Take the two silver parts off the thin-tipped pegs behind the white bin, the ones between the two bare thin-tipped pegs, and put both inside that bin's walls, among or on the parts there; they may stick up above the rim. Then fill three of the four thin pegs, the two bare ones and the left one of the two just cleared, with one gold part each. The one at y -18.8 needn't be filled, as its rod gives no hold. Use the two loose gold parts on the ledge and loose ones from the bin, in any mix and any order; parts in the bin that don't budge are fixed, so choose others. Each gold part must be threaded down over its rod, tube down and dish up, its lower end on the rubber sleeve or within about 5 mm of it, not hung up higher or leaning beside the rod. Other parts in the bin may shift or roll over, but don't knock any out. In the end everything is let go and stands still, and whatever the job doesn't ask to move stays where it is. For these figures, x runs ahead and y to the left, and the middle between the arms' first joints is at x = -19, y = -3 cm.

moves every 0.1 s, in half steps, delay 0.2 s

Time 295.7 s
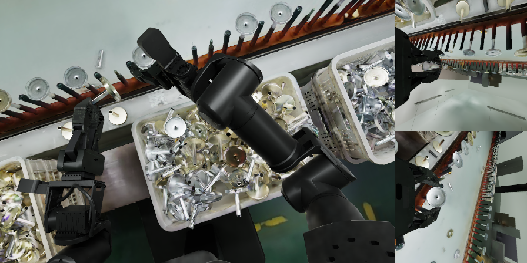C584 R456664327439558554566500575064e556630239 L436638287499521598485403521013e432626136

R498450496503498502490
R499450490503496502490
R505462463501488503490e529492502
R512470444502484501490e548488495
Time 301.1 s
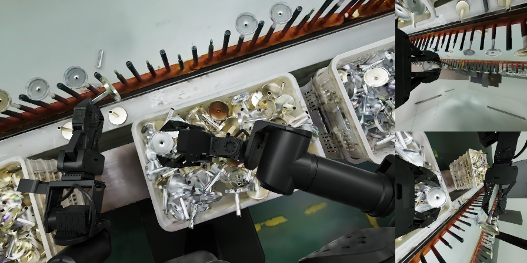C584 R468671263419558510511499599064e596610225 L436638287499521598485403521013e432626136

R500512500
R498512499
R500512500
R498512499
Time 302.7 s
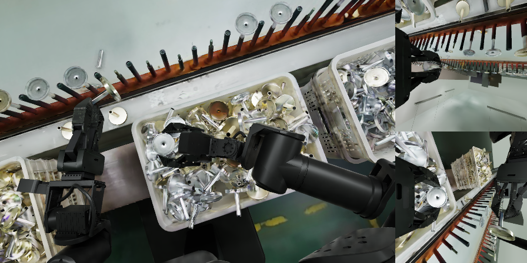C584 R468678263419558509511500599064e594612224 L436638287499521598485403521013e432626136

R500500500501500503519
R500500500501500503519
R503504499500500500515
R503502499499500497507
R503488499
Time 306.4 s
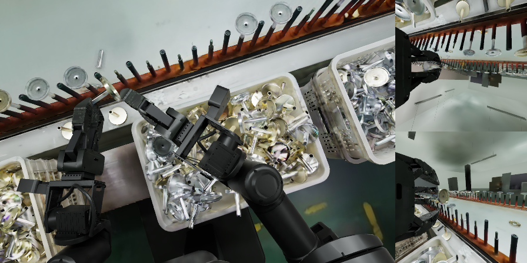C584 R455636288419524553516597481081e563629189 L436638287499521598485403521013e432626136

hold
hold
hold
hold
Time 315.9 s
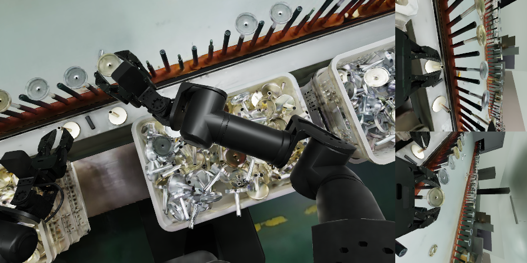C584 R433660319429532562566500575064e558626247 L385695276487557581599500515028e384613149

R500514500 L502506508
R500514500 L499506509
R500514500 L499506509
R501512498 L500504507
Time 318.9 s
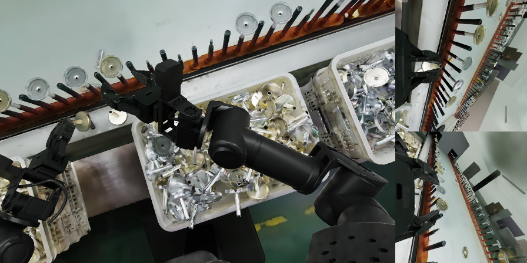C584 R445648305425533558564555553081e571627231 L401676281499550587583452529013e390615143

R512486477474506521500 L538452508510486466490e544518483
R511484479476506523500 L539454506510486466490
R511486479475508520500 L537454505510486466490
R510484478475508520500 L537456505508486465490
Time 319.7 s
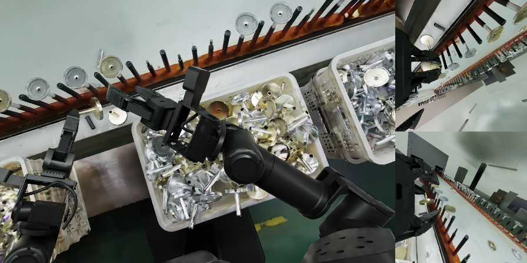C584 R450642296421530554546587518081e574628217 L419657284503536593540414532013e408622137

R511484479474508521500 L542454505510486466490
R512482477474506521500 L542456505511486464490
R509490487485504512500 L527474503505492477490
R507492490488504511500 L521476501505494482490
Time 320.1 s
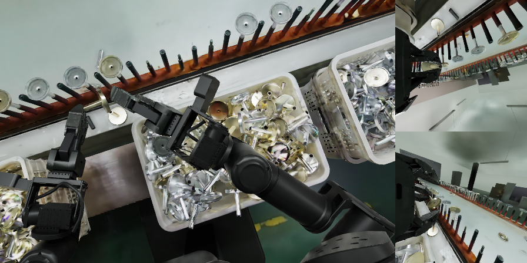C584 R452639292420528553534594503081e575628211 L426650285502530596518406529013e417624136

R506488487484506514500 L521472501506492480490
R506488487484506514500 L527472503507492478490
R504492491490502508500 L516482501504494486490e499500502
R503494495494502506500 L512486500502496489490e486500503
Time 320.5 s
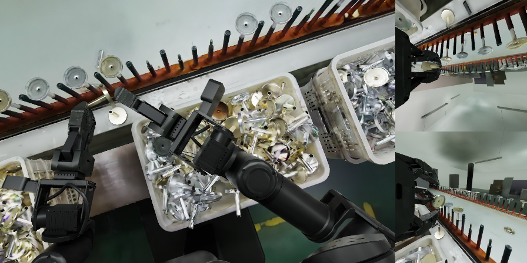C584 R453638290420526553526596492081e575627206 L431645286501525597503403525013e424626136

R503492495493502507500 L515482503504498491490
R504492493493502507500 L515482503505496489490
R505492496494502506500 L509486501502496489490
R503494495494502506500 L507488500501498491490e486500503
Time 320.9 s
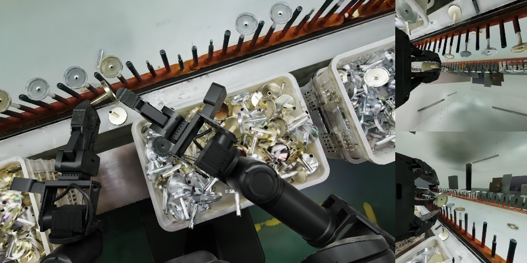C584 R454637289419526553521597486081e575627204 L434642286500523597494403523013e425626136

R502494497494502506500e492502483 L507488500502498494490e481500504
R500494496495502504500 L511488502503498495490
R502494497495502504500 L509488501503498492490
R502496497 L504490500502498494490
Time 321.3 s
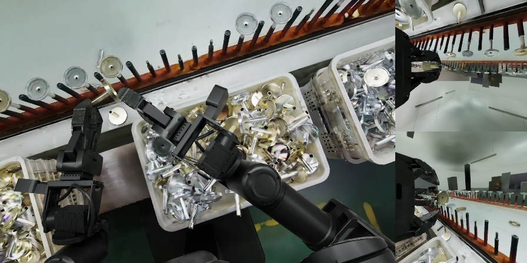C584 R454636288419525553518597482081e575627201 L436640286499522597488403522013e425626137

L502494501e486500503
Le483500504
R500496500
R500496500
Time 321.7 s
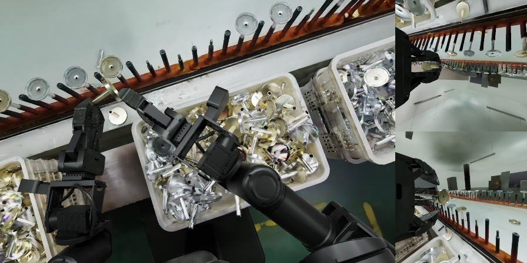C584 R455636287419525553517597480081e575627200 L436639287499521598485403521013e425626137

hold
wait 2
R482504512
R469508523
R464508527499498502500
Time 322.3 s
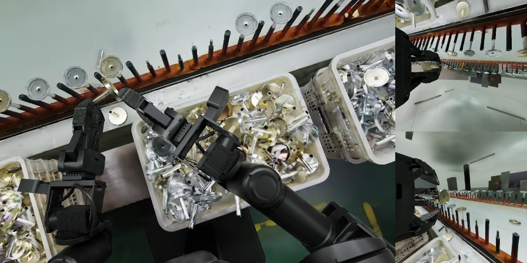C584 R454636288419525553516597480081e573628201 L437639287499521598485403521013e424626137

R478504516
R482504512
R479506510
R479506510
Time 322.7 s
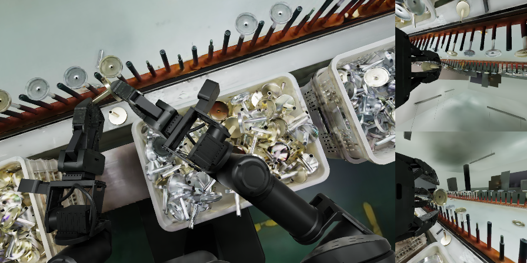C584 R449637292419524553515597479081e569630204 L437639287499521598485403521013e424626137

R485504509
R487504509
R488504507e500502522
R487504506e502500523
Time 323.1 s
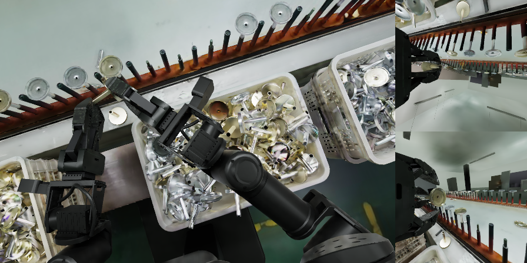C584 R446638294418524553515597479081e566631207 L437639287499521598485403521013e424626137

R488504504
R490504505
R493502503500498500468
R496502502500498500468
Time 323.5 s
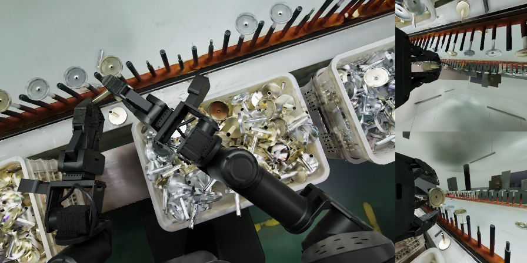C584 R444638295418524552516597479081e566632209 L437639287499521598485403521013e424626137

R497502501502500501474
R499502502501500498487
R499502502501500498487
R499502502500500500487
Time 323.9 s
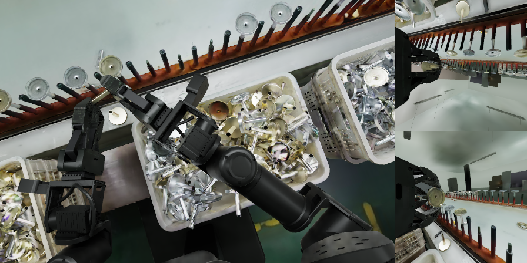C584 R444638295418524552515597480063e565632210 L436639287499521598485403521013e424626137

hold
hold
L501500498500500500534
L501500498500500500534
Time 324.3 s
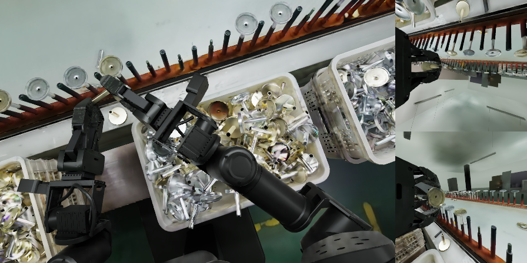C584 R444638295418524552515597480063e565632210 L436639287499521598485403521013e424626137

L498500499500500500529
L497500498500500500513
R511502509505500496490 L481500481e469484485
R521504516508500491490 L466498464e457470467
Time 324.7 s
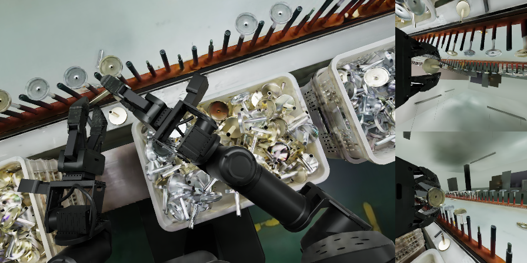C584 R444639295418524552515597479063e566632211 L437638287499521598485403521045e422625136

R528510523518498483490e529488528 L459506457498502511500
R527510525526496479490e532486532 L457514456497504515500
R524510522527496477490 L471530472495510523500
R520514520524496477490 L484540487492512531500
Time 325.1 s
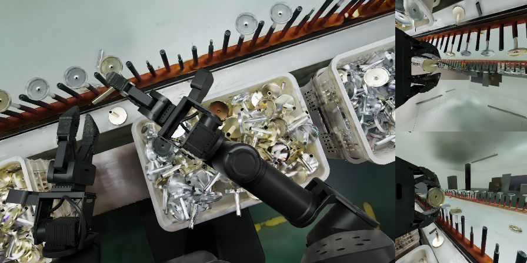C584 R447640299420526554523597488063e569631213 L431639280500521598488403521046e416621132

R518514516524496477490 L491544499493514536500
R520514517525498476490 L495546504493516536500
R518514516525498476490 L494546506493516536500
R518514516524496477490 L491544506493514536500
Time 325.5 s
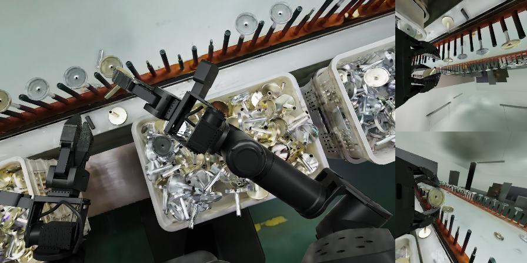C584 R452642304424528558540591508063e573628219 L429647278505526596515404525046e406616131

R518516516524496477490 L494546506493514536500
R520514517524496477490 L497546505493514536500
R518514516524496477490 L495546504492516535500
R519514519524496477490 L495544504492516535500
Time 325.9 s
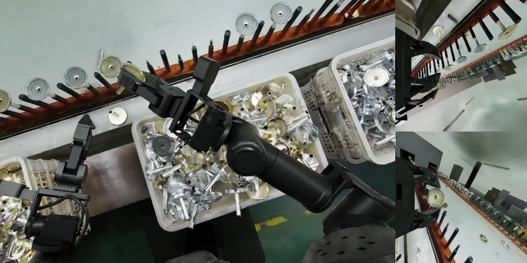C584 R455644307427529561552583522063e576627222 L428654278508531595539412526046e400616135

R518514516524496477490 L493544507493514536500e484504521
R518514516524498477490 L496544507494514534500e489506521
R515514517524498477490 L494544506494514534500
R515516517524496477490 L494544506494516534500
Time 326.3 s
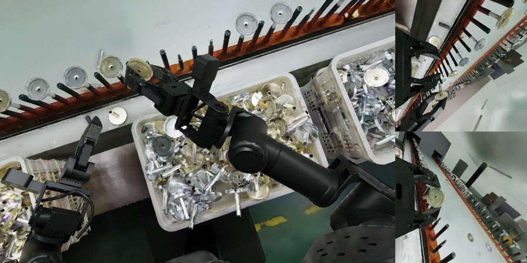C584 R459646311430529565563568537063e578625225 L428663279510538592563426524046e395616139

R510514521524496477490 L496544507494516534500
R505514522524496477490 L494542506493514536500
R498512522524498477490 L496542507493514536500
R496512524525498476490 L496542507494516534500
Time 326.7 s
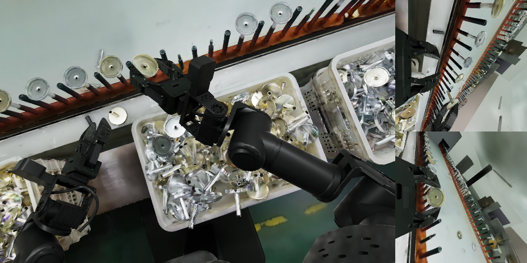C584 R461649315433528569572547550063e579623228 L428673280509546588584449518046e391617145

R492510523524496477490 L495542508494516534500
R491510525524496477490 L493542510493516536500
R492510523522498481490e481508511 L493536510494514532500
R493508519520498484490e483508508 L493530510495510526500
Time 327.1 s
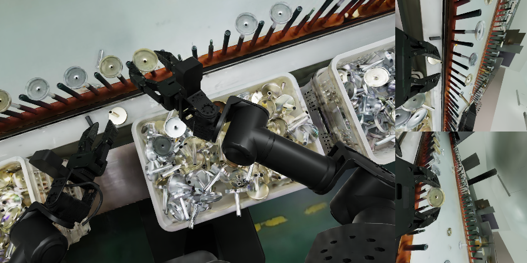C584 R460651320437526573577525558063e577624232 L427682281507552585596473509046e389618150

R493506515515498488490 L495524508498508522500
R496504507507500493490 L498514506499506513500
R497504505506500494490 L500512504499504509500
R496504507507498493490 L497512505498504511500
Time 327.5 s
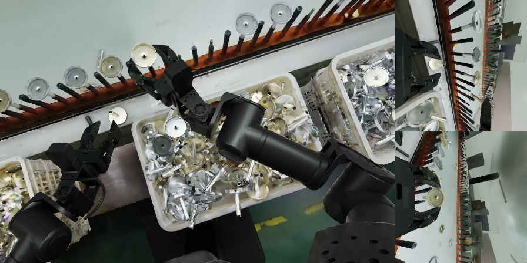C584 R459652323438524575579512561063e574624234 L427686282505555583599488502046e388620155

R497504508507498493490 L498514503498504511500
R497502508507500493490 L497510505499504509500
R498504506507500493490 L498512503499504509500
R497502505506498494490 L497510505499504509500e508508505
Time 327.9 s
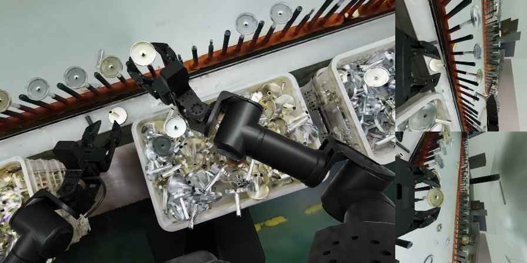C584 R459652325439523576579505562063e573625235 L426689282504557582600495499046e388620156

R498504506506498494490 L500510504499502509500
R500502504 L498504503
hold
hold
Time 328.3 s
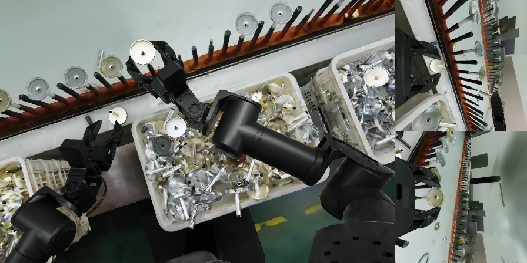C584 R458653326439522576578500562063e573624236 L426690283502557582600500497046e389621157

hold
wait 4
R500506500 L498502506500500500482
R500510500 L499506509500500500482
R500512500 L501508510500500500486
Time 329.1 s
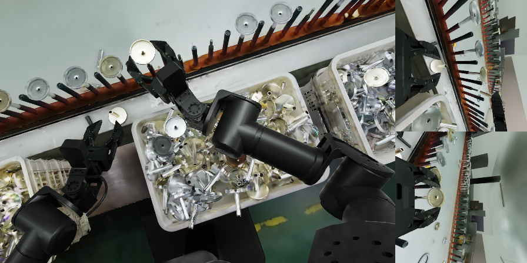C584 R458653326439522576578500563063e573624237 L426691283502557582600501497044e389621157

R498508499 L504506505500500500495
R498510499 L503504507
R498512499 L503506507
R499512497 L503506507
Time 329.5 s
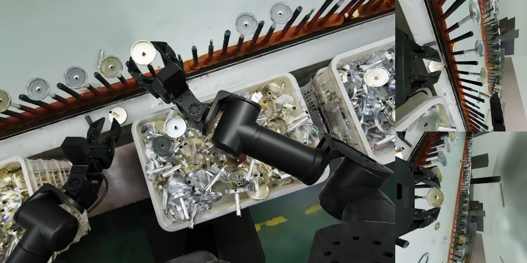C584 R458655326439522576578499563063e572625236 L426692285501557582600501498029e390623159

R497512501496502500490 L502506504
R496512502493502496490 L501504506
R496510507490500493490 L501504506
R497508505492500495490 L502504504
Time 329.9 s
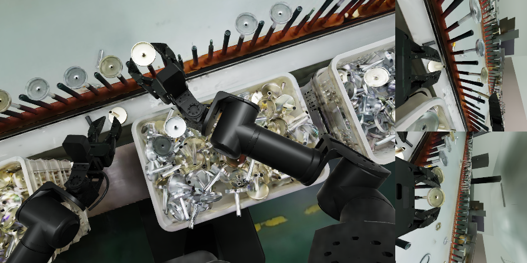C584 R458656326440523576578499562063e572625236 L426693286501557582600501498029e391623160

R498508503493500496490 L502504504
R498510503493500496490 L503504507
R497512505493500496490 L503504507
R498508503495502497490 L502506504
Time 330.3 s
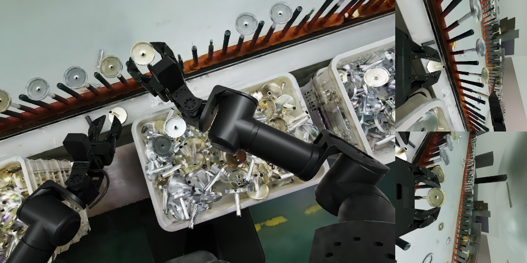C584 R457658327440530575578500563063e571625239 L425693287501557582600501498029e391624160

R499508502 L502506504
R499508502 L503506507
R500512500 L503506509
R498512499 L503506509
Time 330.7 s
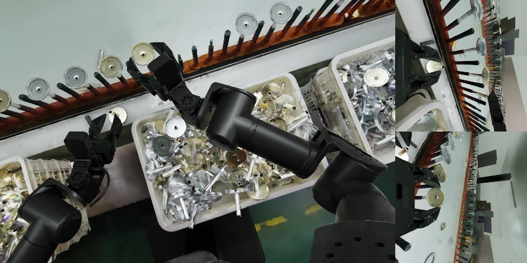C584 R457660328442533574578500562063e570625240 L425695288501557582600501498029e392624161

R498514499 L502506508
R501514498 L502506508
R501514498 L502506508
R499516497 L502506508
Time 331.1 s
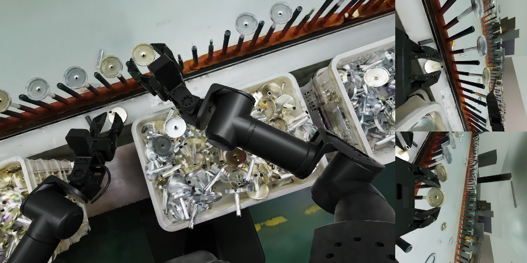C584 R457662328442533574578500562063e569625239 L426696290501557582600501498029e393625163

R499516497 L502506508
R499514497 L502506508
R499508497 L504502505
R499504497
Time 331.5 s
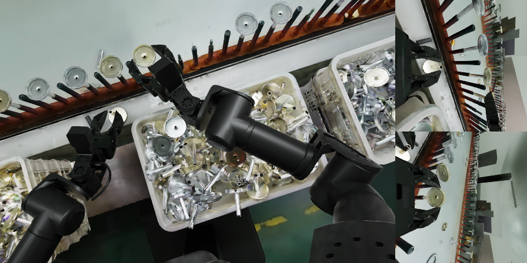C584 R457664328442533574579500562063e568626239 L425697292501557582600501498029e394626164

hold
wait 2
R500502500500500500519 L503500499500502500471
R500502500500500500519 L500500500500502500471
R500500500500500500516 L500500500500500500480
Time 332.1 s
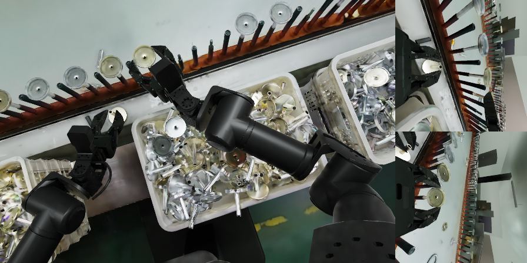C584 R457665328442533574579500562064e568626239 L426697292502557582600501497021e394626165

R500500500500500500508 L497500501500500500488
R508484488 L497502501500500500488
R518468476 L497502501500500500488
R523456467494500506500 L498490499
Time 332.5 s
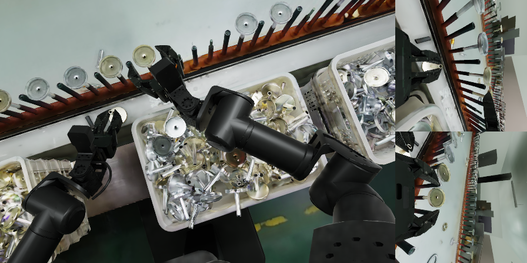C584 R457664327442533574578500562081e569626238 L426697292502557582600501497014e394626165

R524456463488502511500 L498480499
R513464468483504515500 L497466501500496493490
R504478472481504519500 L498458499503492485490
R501482477479506522500 L501454498505488477490
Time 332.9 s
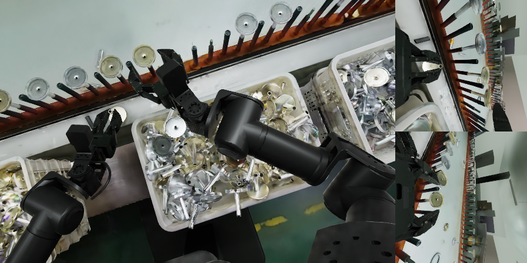C584 R460655320440535572579511561081e575624235 L427694292503557582600498498014e393626164

R500484474479506522500 L503456495505486470490
R499484476479506522500 L503458492506484468490
R497484475476504523500 L504458493507484467490
R498484477476504523500 L507460493507484464490
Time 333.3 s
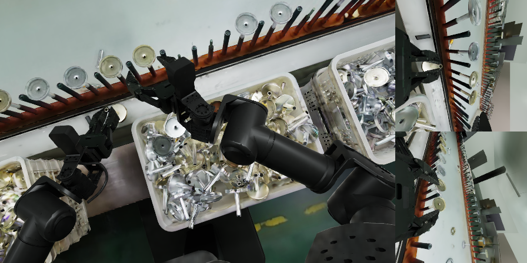C584 R460652315437536568577532555081e577624231 L427685292506553585597479507014e394625159

R498482477479506522500 L504456493507484464490
R496484476479506522500e497510465 L504456493506484466490
R496484473478506524500 L506456494506484466490
R497482475478506524500 L506456494506484466490e535506468
